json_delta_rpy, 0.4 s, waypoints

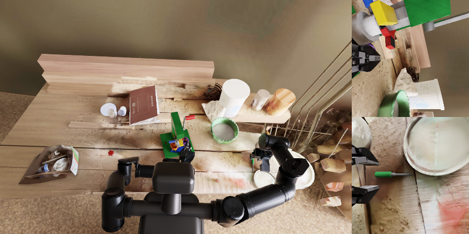R 396 -557 58, 10 -1 -100, 13 99 1, 42. L 448 -88 129, 98 -12 -14, -15 -97 -21, 0. Camera -110 -7 1276, 56 0 -83, 4 -100 2

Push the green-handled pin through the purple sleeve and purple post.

{"right": {"position": {"x": -0.8, "y": -2.4, "z": -6.6}, "rotation": {"roll": -0.6, "pitch": 0.2, "yaw": 0.5}, "grip": 0.38}, "left": {"position": {"x": -0.9, "y": -0.2, "z": 0.3}, "rotation": {"roll": 0.0, "pitch": 0.1, "yaw": 0.0}}}
